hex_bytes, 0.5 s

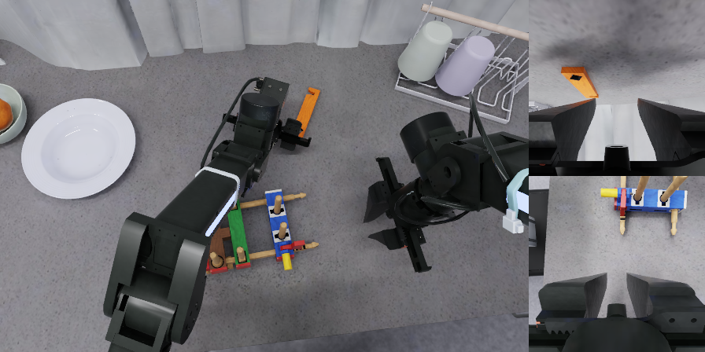R 175 618 165, -31 95 -5, -20 -1 98, 23. L 27 711 419, 26 64 72, -94 0 34, 49. Camera 756, 1 92 38, 100 -1 0

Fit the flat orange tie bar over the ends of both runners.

800800800800800800BB087264B819800800800716
